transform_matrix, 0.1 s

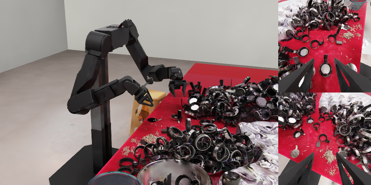R 449 -251 209, 69 27 -67, 36 -93 0, 60. L 540 15 170, 37 -68 -63, -89 -46 -2, 55. Base. Camera 950 -1727 835, -34 88 -34, 93 36 0
right matrix: 0.627 0.361 0.690 0.449 0.244 -0.933 0.266 -0.251 0.739 0.002 -0.673 0.209; gripper: 0.060
left matrix: 0.282 -0.887 0.366 0.540 -0.568 -0.461 -0.682 0.015 0.773 -0.015 -0.634 0.170; gripper: 0.055
base: 0.000 0.000 0.000

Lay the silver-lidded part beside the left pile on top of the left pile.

right matrix: 0.627 0.360 0.691 0.449 0.242 -0.933 0.266 -0.251 0.741 0.001 -0.672 0.209
left matrix: 0.267 -0.892 0.366 0.545 -0.568 -0.452 -0.688 0.009 0.779 -0.024 -0.627 0.153; gripper: 0.049
